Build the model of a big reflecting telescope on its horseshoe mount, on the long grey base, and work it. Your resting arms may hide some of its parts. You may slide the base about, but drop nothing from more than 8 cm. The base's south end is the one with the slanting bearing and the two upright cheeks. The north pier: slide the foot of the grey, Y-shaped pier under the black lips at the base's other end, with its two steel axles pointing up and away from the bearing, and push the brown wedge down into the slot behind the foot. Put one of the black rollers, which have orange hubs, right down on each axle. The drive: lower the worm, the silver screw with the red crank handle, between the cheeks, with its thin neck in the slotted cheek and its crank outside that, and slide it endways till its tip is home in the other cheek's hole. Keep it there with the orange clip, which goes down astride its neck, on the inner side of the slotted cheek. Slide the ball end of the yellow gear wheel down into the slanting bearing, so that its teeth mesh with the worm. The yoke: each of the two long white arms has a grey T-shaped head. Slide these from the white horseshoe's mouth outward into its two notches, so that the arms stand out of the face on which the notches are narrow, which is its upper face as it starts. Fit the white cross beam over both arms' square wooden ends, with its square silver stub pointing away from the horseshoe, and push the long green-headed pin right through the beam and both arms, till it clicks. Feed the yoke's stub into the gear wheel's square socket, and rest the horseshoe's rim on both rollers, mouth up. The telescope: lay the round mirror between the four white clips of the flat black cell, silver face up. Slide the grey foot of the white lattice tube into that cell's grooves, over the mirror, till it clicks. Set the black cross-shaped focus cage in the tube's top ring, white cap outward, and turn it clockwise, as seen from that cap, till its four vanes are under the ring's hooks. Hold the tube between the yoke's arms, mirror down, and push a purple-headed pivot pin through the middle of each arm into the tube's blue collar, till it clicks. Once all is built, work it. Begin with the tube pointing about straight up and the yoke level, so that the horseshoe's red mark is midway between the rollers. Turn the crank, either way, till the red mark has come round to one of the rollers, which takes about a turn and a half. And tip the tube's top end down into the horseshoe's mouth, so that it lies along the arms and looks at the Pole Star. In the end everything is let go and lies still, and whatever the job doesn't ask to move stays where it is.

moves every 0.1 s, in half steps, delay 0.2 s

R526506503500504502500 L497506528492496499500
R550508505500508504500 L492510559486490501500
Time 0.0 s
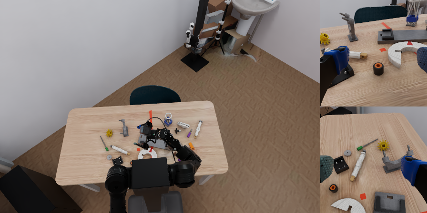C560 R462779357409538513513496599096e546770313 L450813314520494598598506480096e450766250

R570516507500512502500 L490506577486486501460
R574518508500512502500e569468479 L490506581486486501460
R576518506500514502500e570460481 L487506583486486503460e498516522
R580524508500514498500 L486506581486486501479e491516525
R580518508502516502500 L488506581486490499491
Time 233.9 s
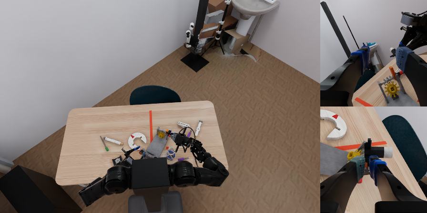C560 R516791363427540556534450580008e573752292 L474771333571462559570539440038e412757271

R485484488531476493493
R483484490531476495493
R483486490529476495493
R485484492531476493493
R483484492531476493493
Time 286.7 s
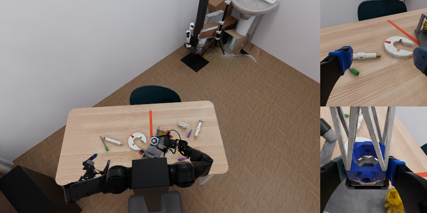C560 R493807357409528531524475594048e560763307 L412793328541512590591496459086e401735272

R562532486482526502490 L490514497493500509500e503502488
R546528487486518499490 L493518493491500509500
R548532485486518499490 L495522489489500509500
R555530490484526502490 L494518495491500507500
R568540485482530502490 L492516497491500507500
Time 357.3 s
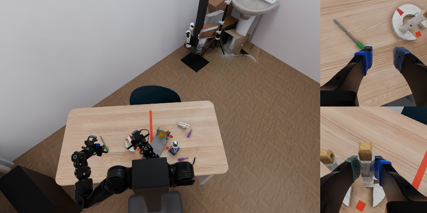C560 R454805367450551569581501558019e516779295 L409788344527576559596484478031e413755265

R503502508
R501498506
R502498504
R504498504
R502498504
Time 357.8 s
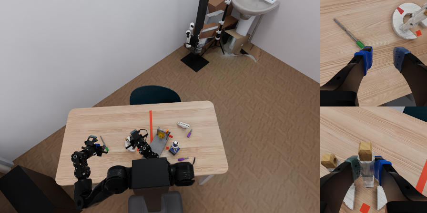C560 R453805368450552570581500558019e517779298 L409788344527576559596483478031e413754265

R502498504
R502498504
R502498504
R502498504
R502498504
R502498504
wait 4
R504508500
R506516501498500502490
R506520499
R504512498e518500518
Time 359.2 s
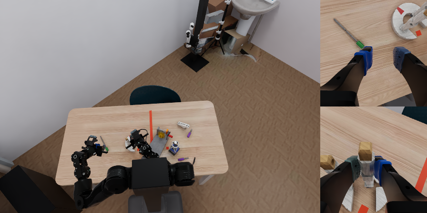C560 R453806368450551570581500558019e517779299 L409788344527576559596483478031e413754265

R504510500e522498522
R507512507
R511514509
R508514505
R504506502
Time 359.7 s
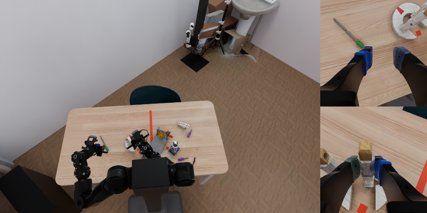C560 R454810369450551570582501558019e520779301 L409788344527576559596483478031e413754265

Re509498511
Re509498511
hold
hold
hold
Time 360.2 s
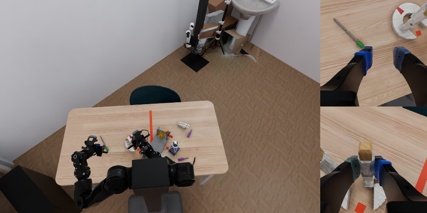C560 R455810369450552569581501558019e521778303 L409788344527576559596483478031e413754265

hold
R500504500
R500506500
R500510500
R498510500
R498506500e509496515
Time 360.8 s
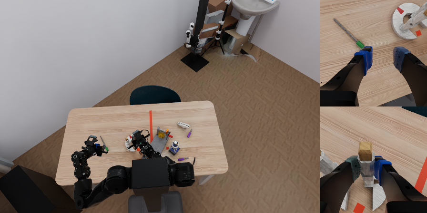C560 R455811369450551570582501558019e521778303 L409788344527576559596483478031e413754265

R500508498e512496517
R502504500
R508504505
R508504505
R508504503
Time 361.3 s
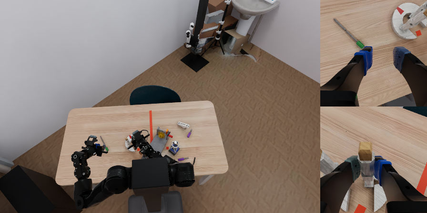C560 R455811370449551570581502558019e522778305 L409788344527576559596483478031e413754265

R510504503
R510504503e513496513
R510504505e514496516
R510504505
R511504507
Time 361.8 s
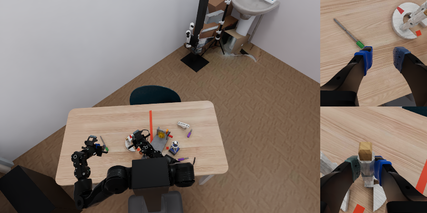C560 R455811370449551569581502559019e523777306 L409788344527576559596483478031e413754265

R512504505
R508504503
R506504501
R504504500
R504504500
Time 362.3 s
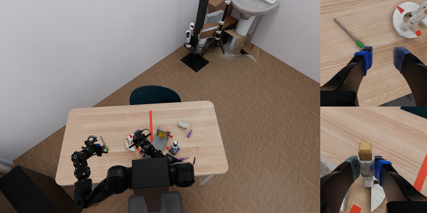C560 R457811371449550570581501558019e525777308 L409788344527576559596483478031e413754265

R502504500
R502504498
R502504498
R502504498
R502504498
R502504498
R502504498
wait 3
R504502502
R506502505
R510502505
R512502505
R511504507
R509504507
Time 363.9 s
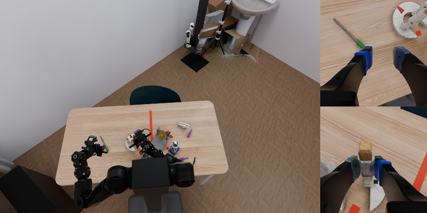C560 R457811371449551569581501559019e525777308 L409788344527576559596483478031e413754265

R510504505
R508504505e509496509
R506504503e509496509
R506502503
R506502503
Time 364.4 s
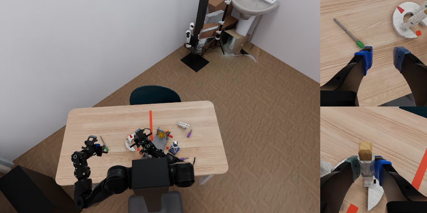C560 R458811372449551569581502558019e526777309 L409788344527576559596483478031e413754265

R504502502
R504502502
R502502502
R504502502
R502502500
R502504500
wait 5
R506502503
R510502505
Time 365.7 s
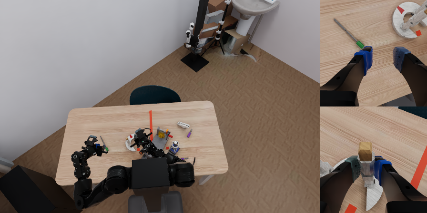C560 R458811372449551570581501558019e527776309 L409788344527576559596483478031e413754265

R511502507
R513502509
R515502510
R517502510
R513502507
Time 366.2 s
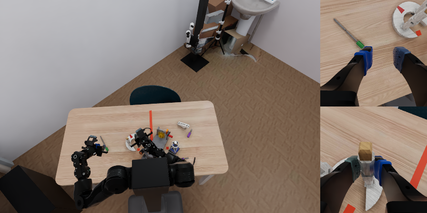C560 R460811373449551569581502559019e527776310 L409788344527576559596483478031e413754265

R508502505
R506502503
R506502503
R506502501
R506502501
R506502503
R504502502
R504502502
R504502500
R504502500
R504502500
R504502500
R502502500500500500518
R500502500500500500518
R498500500500500500515
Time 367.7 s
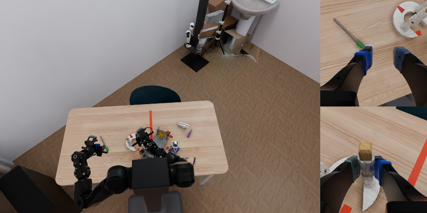C560 R461811374449551569581501558020e528776310 L409788344527576559596483478031e413754265

R490492499
R490490497
R490490499
R500480484
R509470469
R534452467500498502500
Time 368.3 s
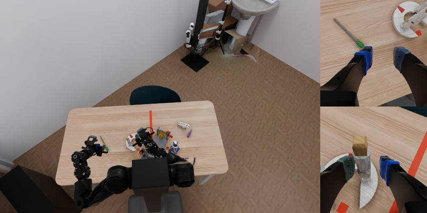C560 R463813373451553570582501557036e531776309 L409788344527576559596483478031e413754265

R553446471494498499500
R566448487494500499529
R571458497494502497529
R570464501492502495517
R546472501
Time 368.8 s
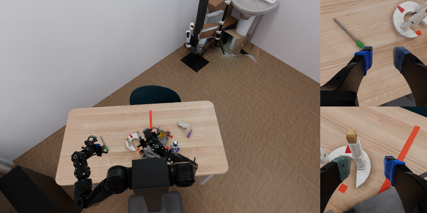C560 R476803368453558567583502556062e542774306 L409788344527576559596483478031e413754265

R548478505496500498500
R558484506492502497500
R571480513492504495500
R549484509
R549488509498500496500
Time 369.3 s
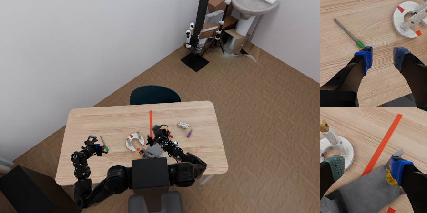C560 R491800369458566563585504552064e553769306 L409788344527576559596483478031e413754265

R557490510494500495500
R573492514493502493500
R551492511496502496500
R551496513496502496500
R555500514494502497500
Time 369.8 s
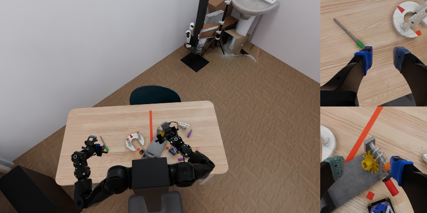C560 R506799372464571560587502550064e561764304 L409788344527576559596483478031e413754265

R572502521495504493500
R551498515
R549502517496502496500
R552508519496502498500
R568510527496504498500
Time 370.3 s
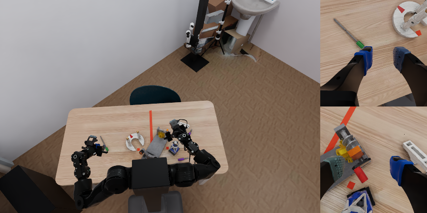C560 R519801374468577555588502548064e566759303 L409788344527576559596483478031e413754265

R546504519498502498500
R544508523500502498500
R544516525498500500500
R557524530496504500500
R536514524
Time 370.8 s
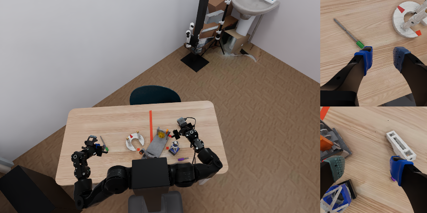C560 R535806379473581552590501545064e567757304 L409788344527576559596483478031e413754265

R528516523502502502500
R522522522502498502500
R524526523500500502500
R516518520
R506510519502498502500
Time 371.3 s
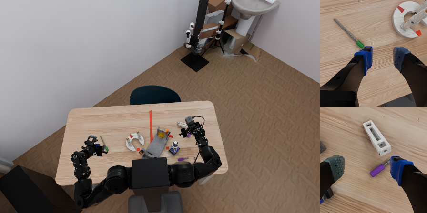C560 R547812383477583551591500541064e566757307 L409788344527576559596483478031e413754265

R500510516
R494508516
R495506512
R493504511
R493506511502498504500
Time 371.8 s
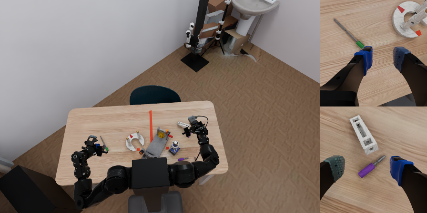C560 R552816385478584550591500540064e564758310 L409788344527576559596483478031e413754265

R493506511
R491504511
R487500509502496502500
R483496508502496502500
R481494508504494504500
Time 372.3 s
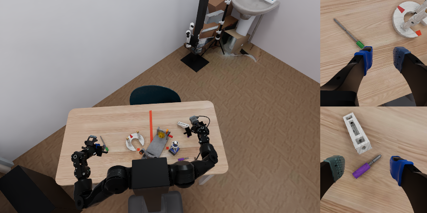C560 R554818386478584550592500539064e563758312 L409788344527576559596483478031e413754265

R483496506504496504500
R485496505
R483496504504496502500
R483496504504496502500
R483496504502496502500
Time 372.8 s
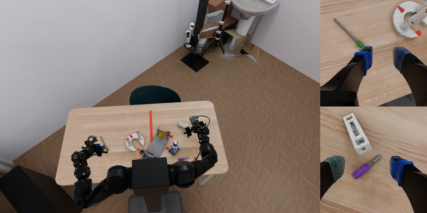C560 R554818386478584550592501540064e562759312 L409788344527576559596483478031e413754265

R483496504502496504500
R483496504504496504500
R483496504504496502500
R483496504502496502500
R483496504502496504500
R471508511503492506500
R460516516505490507500
R462512516503492506500
R464510516503494506500
R470510519506494505500
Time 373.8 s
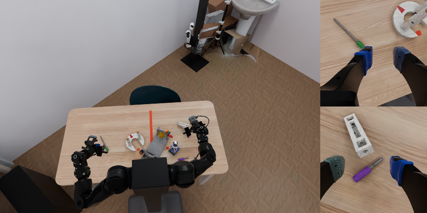C560 R551821388476584549591502542064e560759314 L409788344527576559596483478031e413754265

R468510517504494504500
R470504515503494506500
R474502515504496504500
R478506514
R474506513504496504500
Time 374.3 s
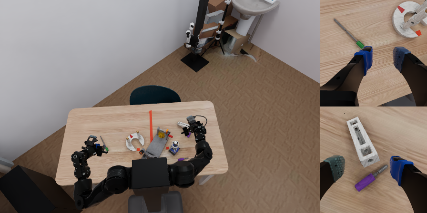C560 R549824390475583549591502542064e556761318 L409788344527576559596483478031e413754265

R474506515504496504500
R476502514504494504500
R477496510504494504500
R481494508504496504500
R483494506504496504460
